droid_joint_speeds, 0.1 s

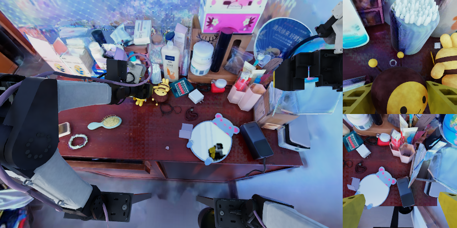R joints -12 78 99 -83 -6 -12, 282 -279 303, 48 1 -88, 4 -100 0, 94. L joints -6 109 57 6 14 4, 459 151 37, 64 -31 -70, -32 -94 12, 58. Camera 54 -3 556, 47 4 -88, 5 -100 -2

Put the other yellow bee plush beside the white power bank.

[0.00, 0.00, 0.00, 0.00, 0.00, 0.00, 0.00, -0.03, -0.01, 0.00, -0.01, 0.00, -0.01, 0.27]
